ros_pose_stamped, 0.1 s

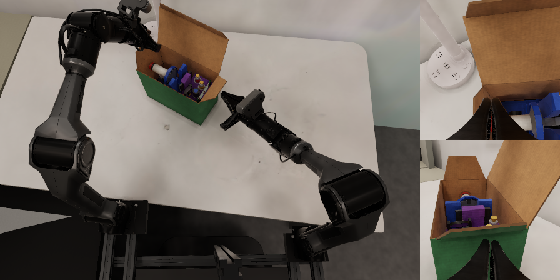R 370 1 192, 63 77 -14, 77 -63 -1, 0. L 491 244 287, 64 -21 -74, -44 -89 -13, 0. Camera -23 2 878, 34 4 -94, 12 -99 0
right_pose: {position: {x: 0.3698, y: 0.0010, z: 0.1922}, orientation: {x: -0.682, y: -0.322, z: -0.592, w: 0.283}}
right_gripper: {position: 0.0000}
left_pose: {position: {x: 0.4915, y: 0.2441, z: 0.2871}, orientation: {x: 0.902, y: -0.235, z: 0.361, w: 0.021}}
left_gripper: {position: 0.0000}

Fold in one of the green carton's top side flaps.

right_pose: {position: {x: 0.3755, y: 0.0235, z: 0.2078}, orientation: {x: -0.682, y: -0.324, z: -0.589, w: 0.288}}
left_pose: {position: {x: 0.4968, y: 0.2770, z: 0.2954}, orientation: {x: 0.889, y: -0.263, z: 0.375, w: 0.017}}
